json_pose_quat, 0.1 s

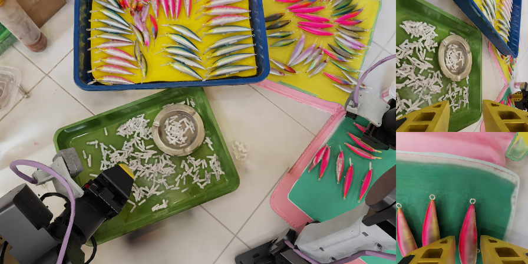R 157 -445 12, 5 5 -100, 57 -82 -1, 22. L 261 83 157, 49 -64 -59, 2 -67 74, 29. Camera 144 -16 768, 21 -9 -97, -39 -92 0
{"right": {"position": [0.157, -0.445, 0.012], "rotation": [0.017, -0.953, -0.299, -0.033], "gripper": 0.022}, "left": {"position": [0.261, 0.083, 0.157], "rotation": [0.390, 0.886, 0.110, 0.227], "gripper": 0.029}}

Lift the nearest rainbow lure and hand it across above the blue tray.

{"right": {"position": [0.162, -0.445, 0.053], "rotation": [0.018, -0.953, -0.301, -0.029], "gripper": 0.021}, "left": {"rotation": [0.390, 0.885, 0.111, 0.227]}}
